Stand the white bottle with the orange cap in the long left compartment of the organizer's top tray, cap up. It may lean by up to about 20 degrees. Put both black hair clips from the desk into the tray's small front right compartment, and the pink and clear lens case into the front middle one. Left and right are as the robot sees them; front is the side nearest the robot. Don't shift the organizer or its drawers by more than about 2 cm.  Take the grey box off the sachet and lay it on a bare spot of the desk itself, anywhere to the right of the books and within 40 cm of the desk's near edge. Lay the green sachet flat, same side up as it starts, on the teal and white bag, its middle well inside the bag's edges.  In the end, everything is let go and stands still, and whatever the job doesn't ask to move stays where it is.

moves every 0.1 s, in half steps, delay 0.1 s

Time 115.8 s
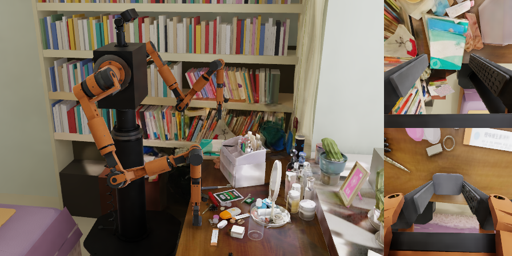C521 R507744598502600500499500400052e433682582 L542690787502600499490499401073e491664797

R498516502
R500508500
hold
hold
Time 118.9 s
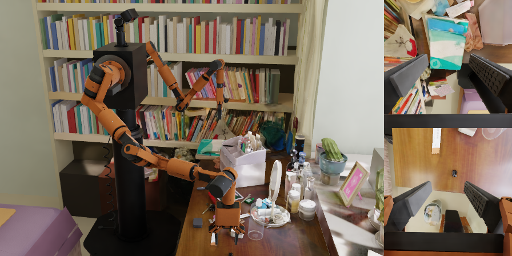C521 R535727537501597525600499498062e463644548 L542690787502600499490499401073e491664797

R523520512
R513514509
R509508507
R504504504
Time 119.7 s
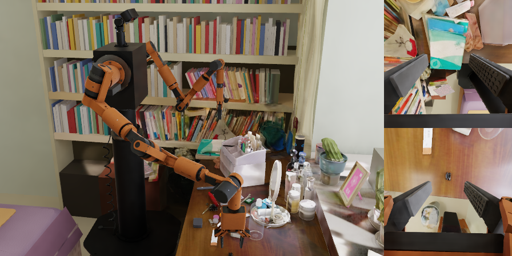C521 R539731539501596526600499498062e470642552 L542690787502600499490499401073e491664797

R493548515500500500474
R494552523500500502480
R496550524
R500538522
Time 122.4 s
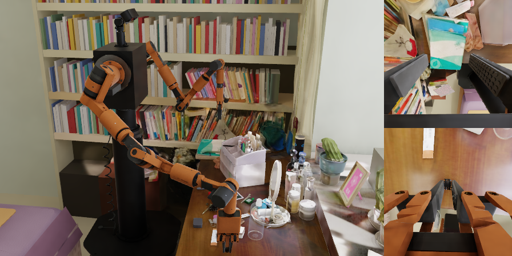C521 R535738547501597525600500498015e463651554 L542690787502600499490499401073e491664797

R463420574504516500490
R478438605506528501490
R483450618506528501490
R489454620506526499490
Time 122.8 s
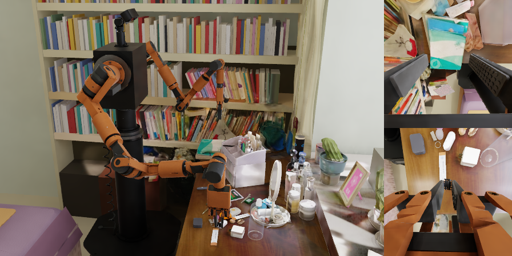C521 R529721564505596528598501482015e451658552 L542690787502600499490499401073e491664797

R491456619508526501490
R491456619508528501490
R498458621506528499490
R502460622506526499490
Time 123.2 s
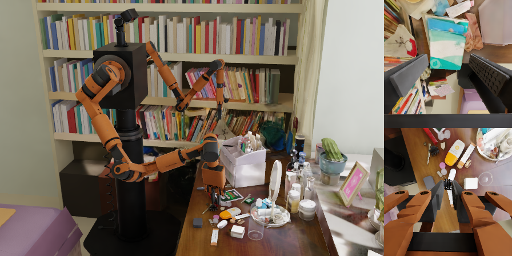C521 R527711590511594531592503460015e450665561 L542690787502600499490499401073e491664797

R514458623506528499490
R524456624506528501490
R526462626506528501490
R526468626506528499490
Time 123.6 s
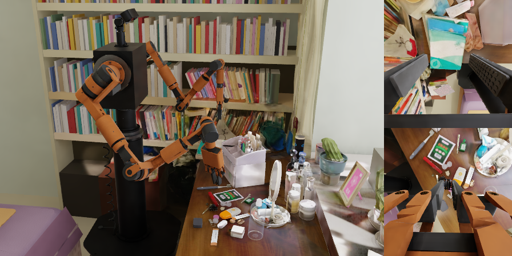C521 R530703616517593533580506441015e455670576 L542690787502600499490499401073e491664797

R526470626508526499490
R530468626508528499490
R534470625506528499490
R538474625506528499490
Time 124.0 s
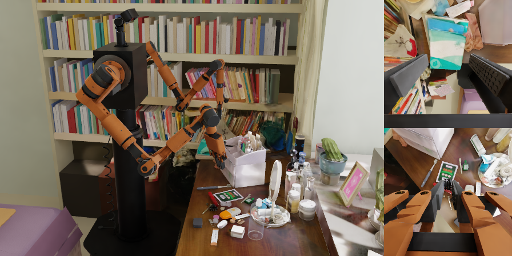C521 R536696642524591533565510425015e462671595 L542690787502600499490499401073e491664797

R546478622506528499490
R552480620506528501490
R559482617506528501490
R565484616506528499490
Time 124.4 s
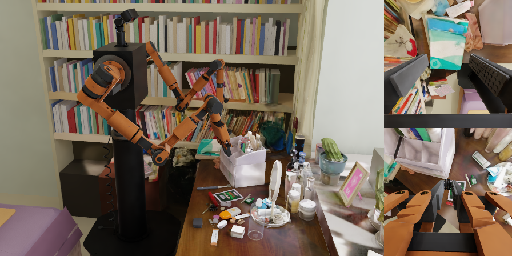C521 R547692667531590531546514412015e469667615 L542690787502600499490499401073e491664797

R562488605506526499490
R557490593506524499490
R536518565502516500490
R514542543500508500490
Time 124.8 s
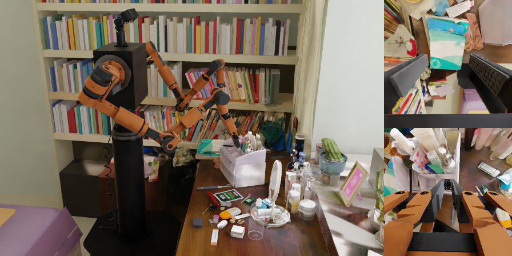C521 R559691687536589528529518406015e474660630 L542690787502600499490499401073e491664797

R504546516e497510486
R502534500e501510472
R503522492
R502514498
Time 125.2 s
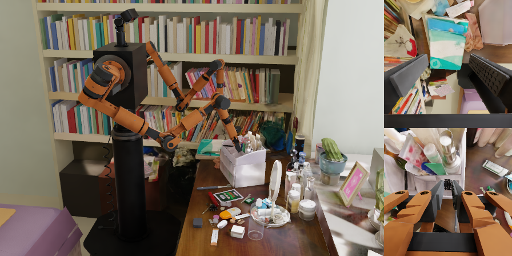C521 R561699690537589526526517405015e473661631 L542690787502600499490499401073e491664797

R500508500
hold
hold
hold
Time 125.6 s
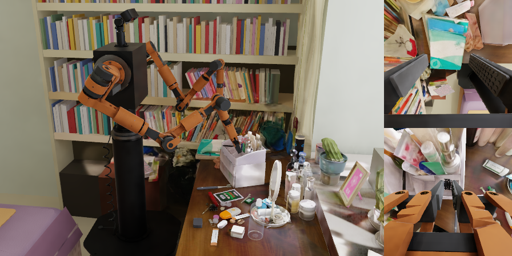C521 R561700690537589526526517405015e473661630 L542690787502600499490499401073e491664797

R509512509502496500490
R516524517502492500490
R509536515
R499544512
R495542511
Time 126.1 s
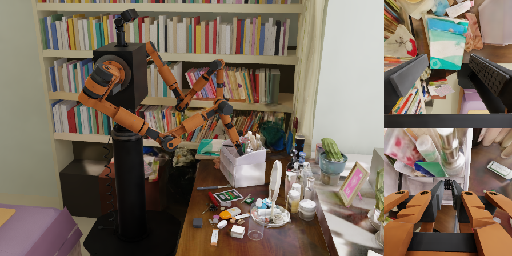C521 R563706692537589528529518406015e473661630 L542690787502600499490499401073e491664797

R495534509e499506486
R497522506e504502484
R500514502
R500504502
